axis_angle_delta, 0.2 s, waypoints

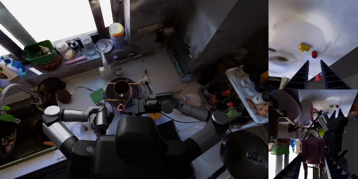R 271 39 234, 0 87 -49, -100 0 0, 49. L 131 241 32, -25 23 -94, -66 -75 -1, 28. Camera 31 -7 1263, 34 -1 -94, 0 -100 2

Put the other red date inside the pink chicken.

right position: 0.0 0.0 0.0; gripper: 2.2
left position: -0.1 0.0 -1.4; rotation: 0.54 0.81 0.24 0.3; gripper: 2.8
